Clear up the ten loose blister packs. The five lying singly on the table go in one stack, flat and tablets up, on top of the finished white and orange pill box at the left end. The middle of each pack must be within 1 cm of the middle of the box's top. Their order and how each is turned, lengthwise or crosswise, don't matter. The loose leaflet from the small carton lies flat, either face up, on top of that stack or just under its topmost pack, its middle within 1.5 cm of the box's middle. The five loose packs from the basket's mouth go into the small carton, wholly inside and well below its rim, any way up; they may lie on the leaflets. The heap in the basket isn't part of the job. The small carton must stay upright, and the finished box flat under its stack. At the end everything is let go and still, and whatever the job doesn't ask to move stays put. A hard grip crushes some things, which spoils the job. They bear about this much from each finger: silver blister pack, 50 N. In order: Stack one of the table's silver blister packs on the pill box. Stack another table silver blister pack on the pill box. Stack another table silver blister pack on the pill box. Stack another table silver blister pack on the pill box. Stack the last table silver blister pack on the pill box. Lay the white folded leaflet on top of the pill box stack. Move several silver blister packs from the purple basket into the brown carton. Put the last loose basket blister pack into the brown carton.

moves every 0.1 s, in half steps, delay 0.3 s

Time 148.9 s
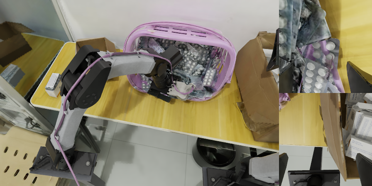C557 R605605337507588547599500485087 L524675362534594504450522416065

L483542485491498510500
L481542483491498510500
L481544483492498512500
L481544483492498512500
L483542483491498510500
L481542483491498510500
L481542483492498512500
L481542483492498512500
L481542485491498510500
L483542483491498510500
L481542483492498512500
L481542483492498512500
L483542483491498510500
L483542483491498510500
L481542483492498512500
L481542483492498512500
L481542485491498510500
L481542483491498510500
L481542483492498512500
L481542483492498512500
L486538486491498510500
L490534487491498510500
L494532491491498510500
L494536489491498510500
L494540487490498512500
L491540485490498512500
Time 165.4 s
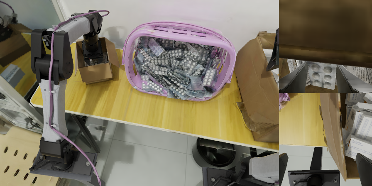C557 R605605337507588547599500485087 L443673400485597519597511522036

L503498504
L503498504
L503498504
L504482499506502499500
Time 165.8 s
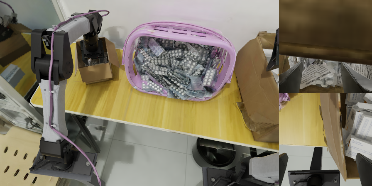C557 R605605337507588547599500485087 L443673400485597519597511522049

L506464497512504500500
L506438487519504503500
L505422481521504505500
L510410474519504505500
L513410469517504505500
L513410465513504504500
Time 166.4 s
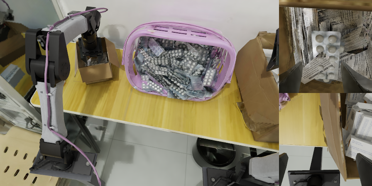C557 R605605337507588547599500485087 L442664400484594529597510522049

L510412460507502505500
L509428468505502503500
L512436484508502501500
L512458496506500499500
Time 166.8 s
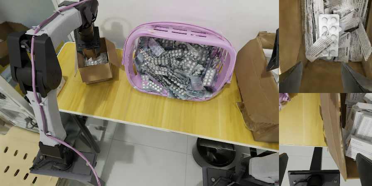C557 R605605337507588547599500485087 L443647395482590539597510521049

L510478498
L510492500
L510498498
L512498498
